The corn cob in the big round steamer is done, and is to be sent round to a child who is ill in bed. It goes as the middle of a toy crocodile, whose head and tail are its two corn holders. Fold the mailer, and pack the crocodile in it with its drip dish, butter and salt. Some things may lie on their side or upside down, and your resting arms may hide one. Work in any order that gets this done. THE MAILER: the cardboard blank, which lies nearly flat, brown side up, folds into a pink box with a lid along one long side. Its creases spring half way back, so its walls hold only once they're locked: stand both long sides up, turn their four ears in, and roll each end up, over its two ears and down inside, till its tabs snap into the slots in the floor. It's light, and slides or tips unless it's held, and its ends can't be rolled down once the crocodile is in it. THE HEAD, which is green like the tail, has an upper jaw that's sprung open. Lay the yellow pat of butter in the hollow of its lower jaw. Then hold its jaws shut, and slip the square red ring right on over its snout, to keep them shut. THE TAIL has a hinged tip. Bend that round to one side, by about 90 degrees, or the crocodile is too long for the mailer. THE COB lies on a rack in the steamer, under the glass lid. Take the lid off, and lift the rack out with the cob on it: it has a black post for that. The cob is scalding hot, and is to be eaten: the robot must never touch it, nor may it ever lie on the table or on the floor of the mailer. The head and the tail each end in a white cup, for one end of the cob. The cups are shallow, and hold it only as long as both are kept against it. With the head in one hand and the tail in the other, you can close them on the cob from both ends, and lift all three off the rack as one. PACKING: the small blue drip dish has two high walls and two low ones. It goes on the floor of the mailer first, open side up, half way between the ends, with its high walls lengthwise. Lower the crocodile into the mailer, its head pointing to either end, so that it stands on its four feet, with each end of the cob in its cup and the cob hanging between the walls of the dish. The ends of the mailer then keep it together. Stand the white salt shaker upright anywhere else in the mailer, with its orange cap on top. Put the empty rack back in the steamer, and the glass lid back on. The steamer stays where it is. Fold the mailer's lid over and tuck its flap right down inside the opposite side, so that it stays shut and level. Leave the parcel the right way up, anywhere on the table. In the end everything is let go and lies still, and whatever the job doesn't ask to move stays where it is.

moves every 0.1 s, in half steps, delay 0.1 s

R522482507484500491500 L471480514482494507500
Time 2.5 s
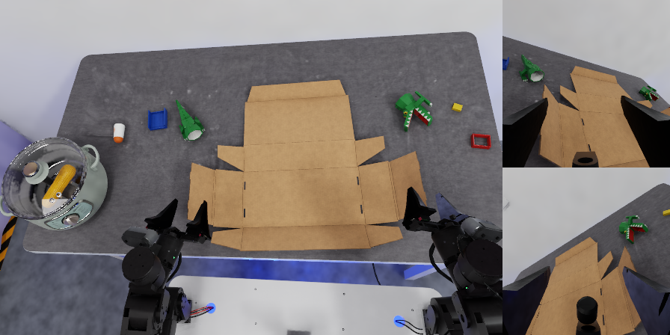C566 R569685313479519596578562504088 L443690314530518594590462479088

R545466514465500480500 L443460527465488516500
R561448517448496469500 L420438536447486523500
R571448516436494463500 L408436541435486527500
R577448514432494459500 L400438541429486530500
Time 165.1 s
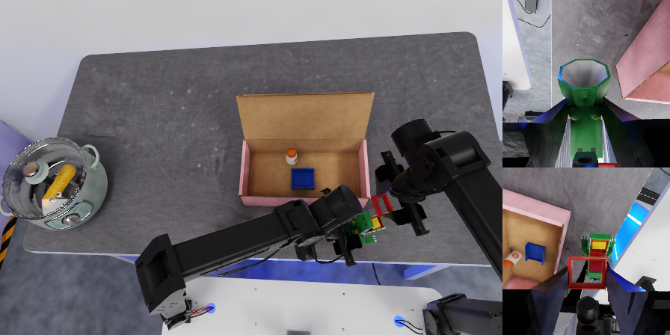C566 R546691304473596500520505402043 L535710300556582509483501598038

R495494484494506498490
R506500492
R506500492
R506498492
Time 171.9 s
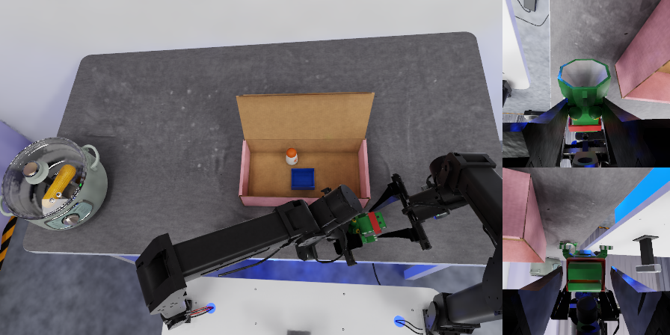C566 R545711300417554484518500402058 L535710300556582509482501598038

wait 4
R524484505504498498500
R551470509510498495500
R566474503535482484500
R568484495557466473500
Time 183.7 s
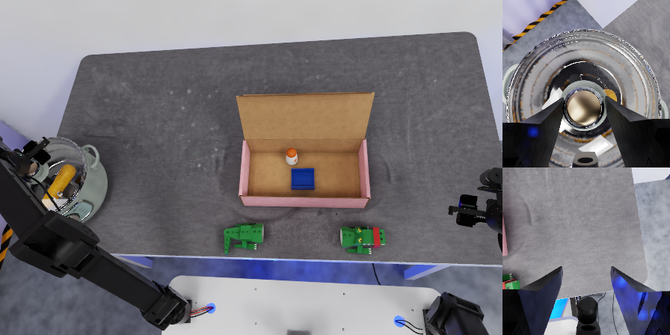C566 R599697305506591540597504478058 L334693343466589529569503573049

hold
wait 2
L500474500
L500444500
L520414497500504500490
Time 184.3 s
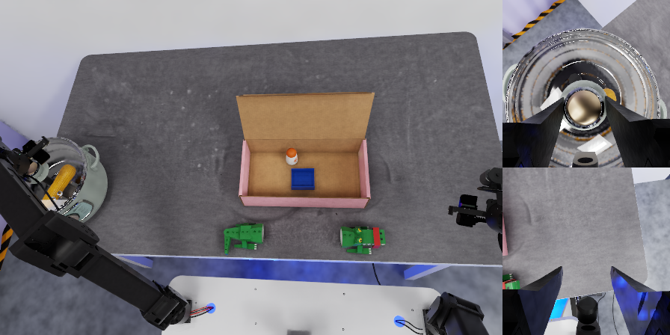C566 R599697305506591540597504478058 L334692343467590528569503573047

L536396492502508504460
L571416486504514504460
L597444483504518504460
L611464482504518502490
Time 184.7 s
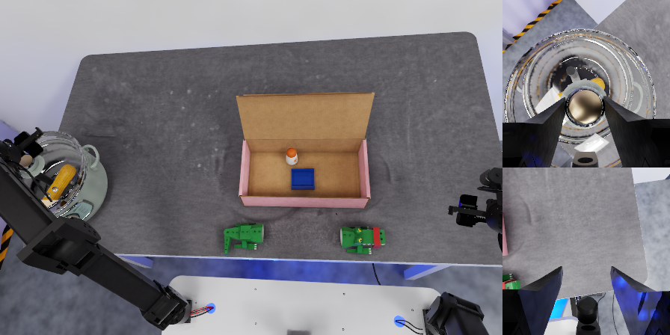C566 R599697305506591540597504478058 L344679340469591527572504569045

L609464486508518506490
L605470487510516507490
L603474487510514507490
L603480487510514505490
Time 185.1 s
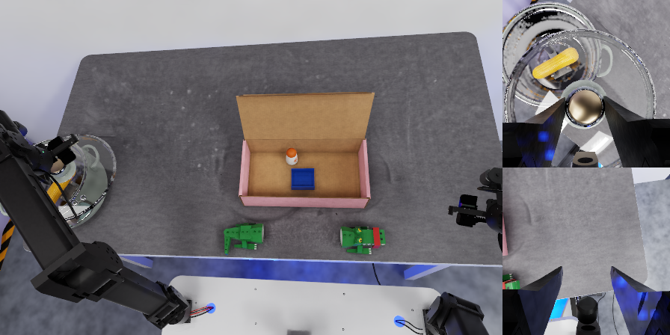C566 R599697305506591540597504478058 L368676335474592530581504559045

L601484485510514505490
L597502485510514505490
L595516487510514505490
L580542492510514505490
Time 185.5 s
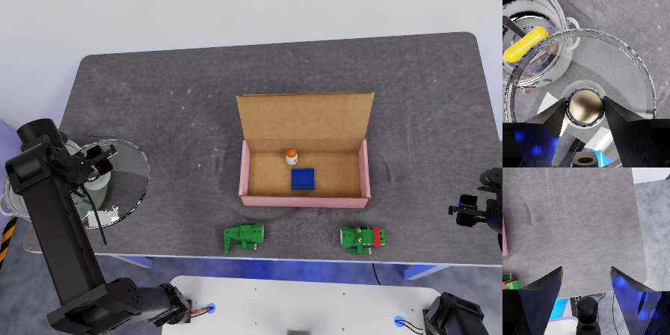C566 R599697305506591540597504478058 L392680329478592533588504548045

L564560497510516503490
L538576504510514505490
L524584509512514505490
L513584515514514505490
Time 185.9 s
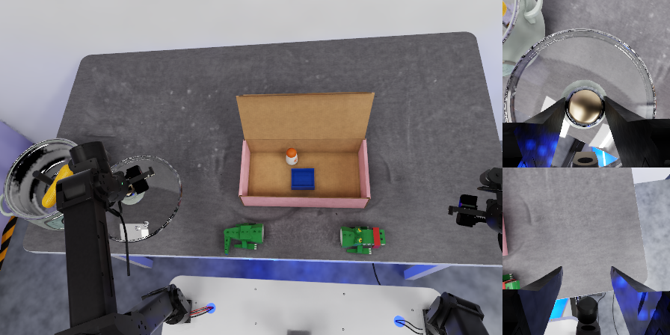C566 R599697305506591540597504478058 L403696326482592534592503539045

L509582520516514505490
L507572522516514505490
L505562524516514503490
L501548526516510503490
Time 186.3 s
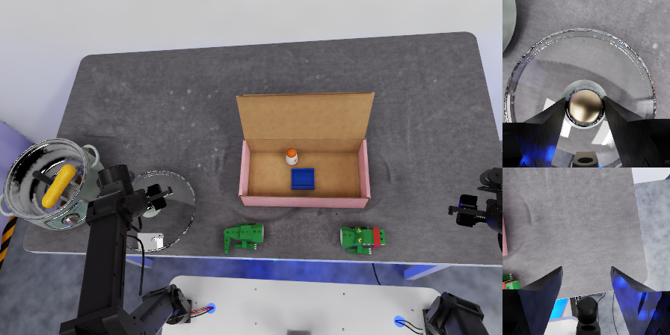C566 R599697305506591540597504478058 L406717324485592536595503532045

L497540526514506503490
L495524526514504503490
L493520520510502505490
L488512507504500506490
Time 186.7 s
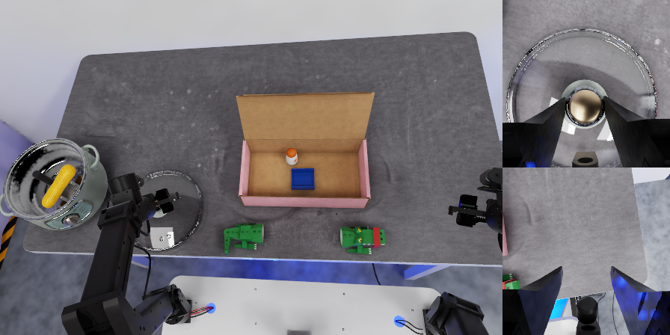C566 R599697305506591540597504478058 L408725328488589544596500527045

L490508499498498506490
L493510490494498504490
L493510490494498504490
L493510490494498504490
L491510490494498504490
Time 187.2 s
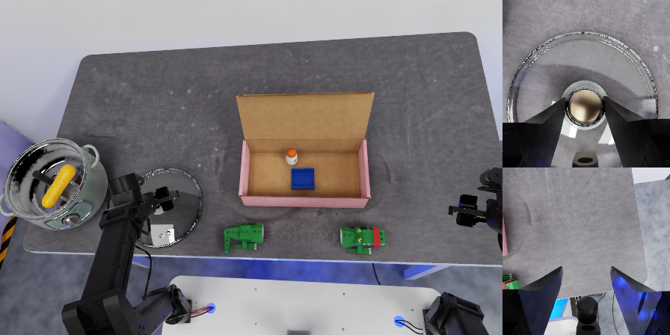C566 R599697305506591540597504478058 L407725329487588546596500527045

L493510488494498504490
L493510488494498504490
L493510488494498504490
L493510488494498504490
L493510488494498504490
L493510488494498504490
L493510488494498504490
L493510488494498504520
L493510488494498504520
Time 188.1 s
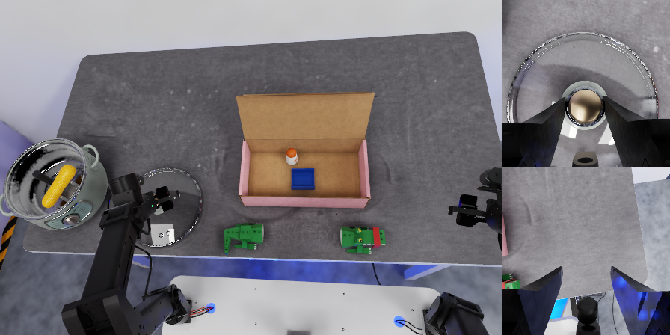C566 R599697305506591540597504478058 L407725329487588546596501527046

L493508488494498502517
L498496500
L500496502
L500494504
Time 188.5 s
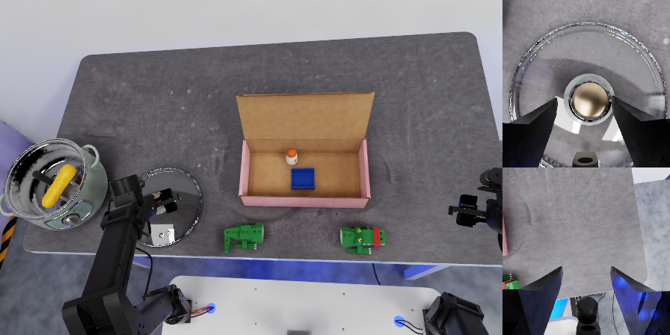C566 R599697305506591540597504478058 L406727327485589542596503528064

L500494504
L500494504
L500494504
L503464490
L505436476500500500500
L471408487498488498500
L438400499496476496500
L408412509494468494500
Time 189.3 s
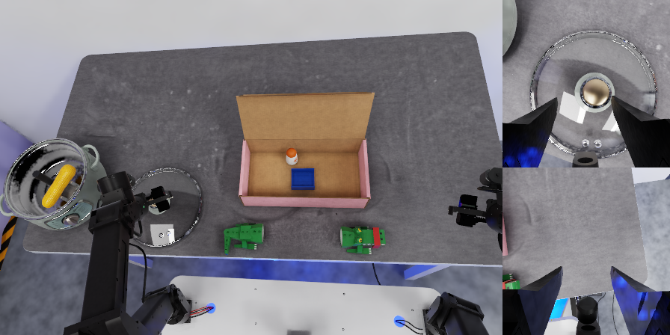C566 R599697305506591540597504478058 L402715324482590540594504533064

L396428509492466494500
L386444512492466494500
L381450514494466494500
L379466516496470494500
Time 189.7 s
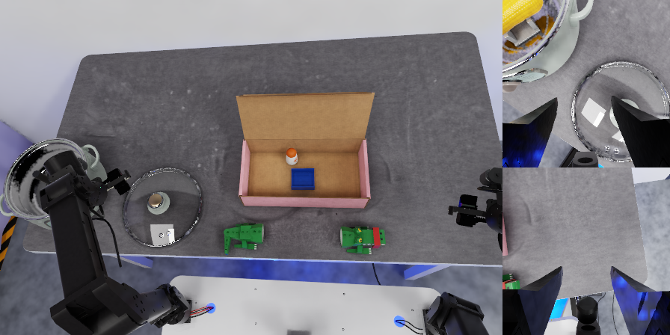C566 R599697305506591540597504478058 L377701327476593528582504557064

L381480516498472494500
L395486515498478494500
L407484515498482494500
L425484512500486496500
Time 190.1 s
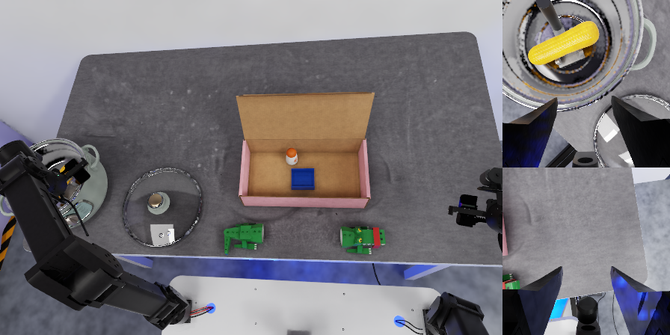C566 R599697305506591540597504478058 L357699330474594522573504568064

L436486509500488496500
L466488508500494496500
L488494505
L500494502
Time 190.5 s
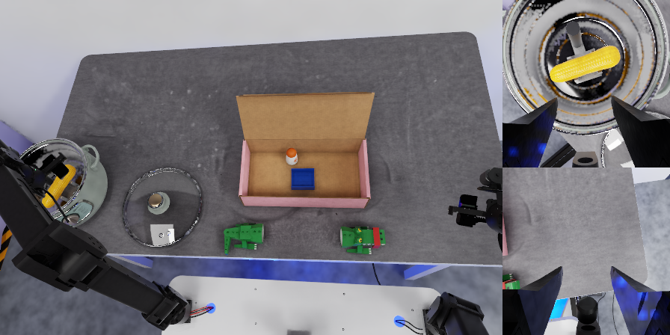C566 R599697305506591540597504478058 L346698331475595518569504572064

L500494504
L498494506
L498494506
L498494506
L498494504
L500494504
L500494504
L498494506
L498494506
L498494504
L481498517508492504475
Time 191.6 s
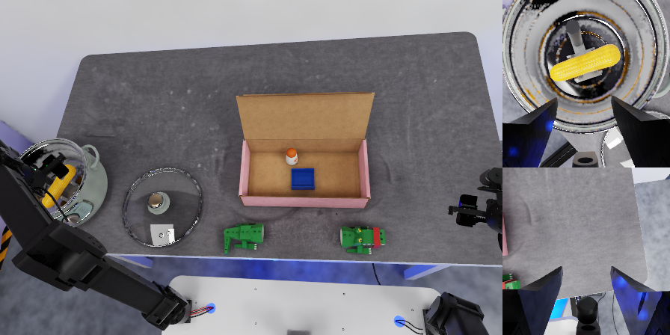C566 R599697305506591540597504478058 L347698331475595518569504572064

L463502530511486509475
L450504539513482511486
L448502539513480513500
L448500539513480513500
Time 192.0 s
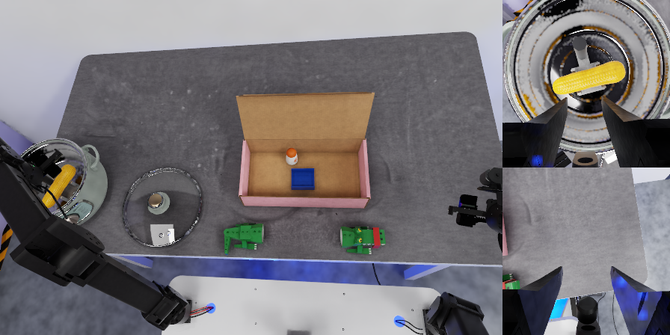C566 R599697305506591540597504478058 L340700335469593519563505578040

L448500541513480511500
L448502541513480511500
L450504539511480511500
L452504537511482511500
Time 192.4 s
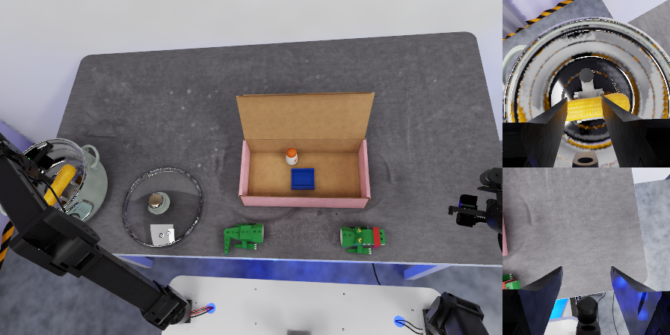C566 R599697305506591540597504478058 L331702341461590519553506585040

L456506534511484511500
L471502522508490508500
L487512513506494504500
L494518508506498502500
